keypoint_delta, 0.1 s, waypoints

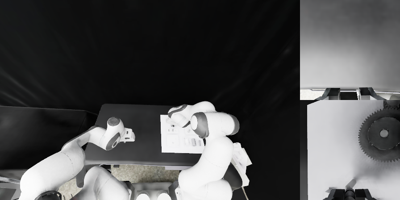R 231 1047 588, -40 92 1, 92 40 -3, 11. L -199 888 364, 0 100 -1, 100 0 2, 21. Camera 1089, 1 75 66, 100 -1 0

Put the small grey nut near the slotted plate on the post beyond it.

R499502503510505499490496500 L500500500504500501495500501
